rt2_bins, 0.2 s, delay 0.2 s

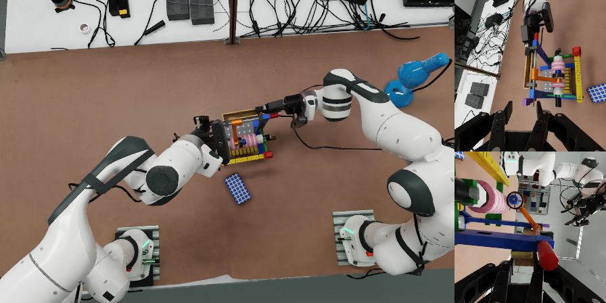R 527 -69 260, -10 100 0, -9 -1 100, 33. L 427 110 399, 49 -30 -82, -87 -14 -47, 48. Camera 237 72 1203, 14 -1 -99, -7 -100 0

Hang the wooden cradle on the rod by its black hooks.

0 128 128 127 128 129 128 254 128 128 128 128 128 128 114
